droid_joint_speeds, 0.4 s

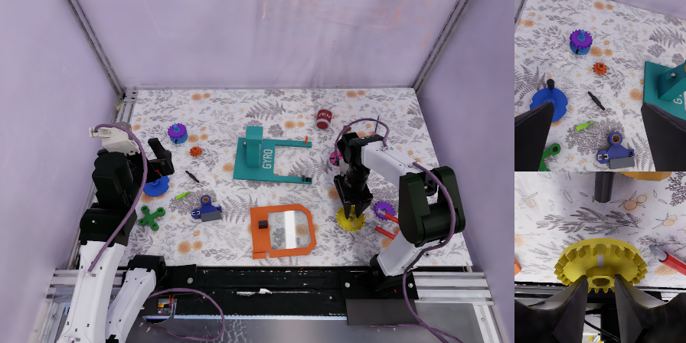R joints 13 94 59 -65 -1 6, 202 -250 62, -13 -2 -99, 13 -99 1, 28. L joints -9 36 46 -30 -5 -15, 258 299 280, 95 3 -30, 10 -97 22, 84. Camera -194 15 965, 51 2 -86, 1 -100 -1

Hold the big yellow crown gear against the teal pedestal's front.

[0.00, 0.01, -0.01, 0.01, 0.00, 0.00, 1.00, 0.00, 0.00, 0.00, 0.00, 0.00, 0.00, 0.00]
